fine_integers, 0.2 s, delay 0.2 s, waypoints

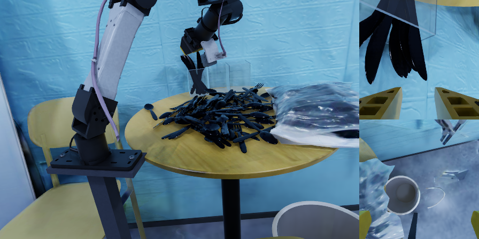R 276 -374 313, 50 0 -87, 1 -100 1, 94. L 451 194 163, 51 61 -61, -80 60 -6, 30. Camera -416 -4 283, 88 27 -38, 25 -96 -12
27611,-37400,31326,30314,223,8057,9400,45127,19419,16313,-10384,20084,4355,2989

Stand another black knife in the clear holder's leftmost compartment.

27613,-37400,31365,30305,223,8084,9400,42124,12699,21242,-10954,19458,2799,2966
